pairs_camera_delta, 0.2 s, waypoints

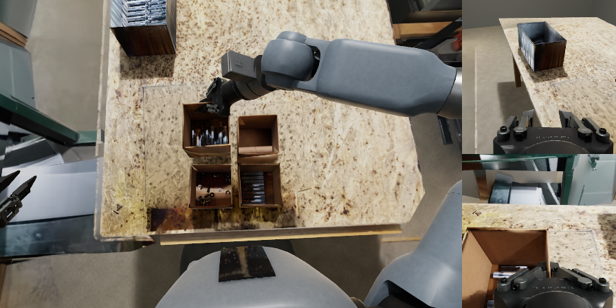R -88 -113 725, -65 19 73, -6 -98 20, 3. L -449 50 607, 25 -64 73, 96 28 -8, 39. Camera 861, 0 -22 -98

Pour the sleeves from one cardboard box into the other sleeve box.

R: position x=+3 y=-4 z=-48 rotation rx=+7.6 ry=-2.9 rz=-5.5 grip=-2 | L: position x=+1 y=-1 z=-1 rotation rx=+0.0 ry=-0.2 rz=+0.1 grip=+1
